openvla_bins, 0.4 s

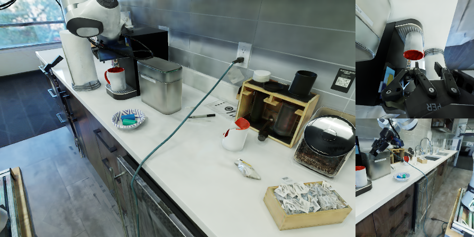R -324 -277 951, -28 30 91, -90 25 -36, 46. Camera 512, 1 -84 -54

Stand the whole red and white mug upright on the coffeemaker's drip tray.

128 127 127 128 128 128 132
